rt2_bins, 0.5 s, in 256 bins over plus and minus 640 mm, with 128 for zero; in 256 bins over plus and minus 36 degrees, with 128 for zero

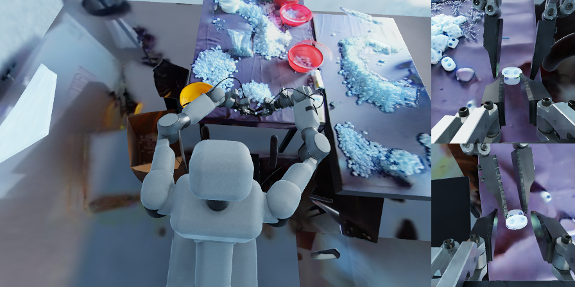R 649 -204 28, 8 67 -74, 99 -12 0, 37. L 650 -191 26, 10 -78 -62, -99 -13 0, 15. Camera -180 2 1174, 46 2 -89, 7 -100 1

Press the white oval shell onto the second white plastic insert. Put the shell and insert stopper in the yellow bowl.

0 129 129 128 128 128 121 158 131 138 131 128 127 142 255
